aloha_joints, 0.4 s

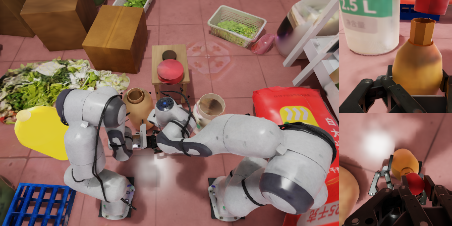R joints 54 -14 -3 -151 -1 137 -59, 256 19 177, 0 0 -100, -94 -34 0, 29. L joints -16 23 5 -163 -110 99 3, 262 14 67, 13 -97 -21, -99 -14 1, 64. Camera -83 -12 1107, 46 2 -89, 1 -100 -2
[-0.287, 0.403, 0.092, -2.839, -1.913, 1.723, 0.060, 0.72, 0.948, -0.248, -0.060, -2.642, -0.013, 2.385, -1.036, 0.33]

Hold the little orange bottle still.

[-0.287, 0.403, 0.091, -2.839, -1.913, 1.723, 0.060, 0.27, 0.949, -0.226, -0.068, -2.636, -0.015, 2.411, -1.059, 0.00]
